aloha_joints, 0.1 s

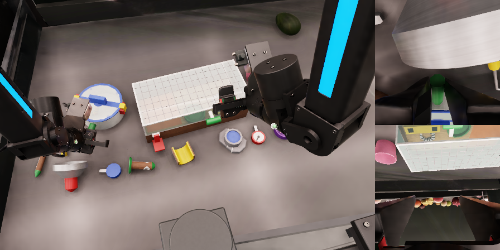R joints 22 127 22 66 13 16, 341 -152 236, 77 7 -63, -4 100 6, 63. L joints 0 162 69 31 10 23, 416 222 36, 43 -18 -88, 42 91 2, 17. Camera 32 38 713, 47 -11 -88, -24 -97 0
[0.001, 2.829, 1.203, 0.542, 0.181, 0.408, 0.20, 0.385, 2.221, 0.385, 1.148, 0.229, 0.284, 0.75]

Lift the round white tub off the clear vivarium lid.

[0.001, 2.851, 1.210, 0.546, 0.191, 0.412, 0.00, 0.416, 2.331, 0.454, 1.123, 0.245, 0.311, 0.74]
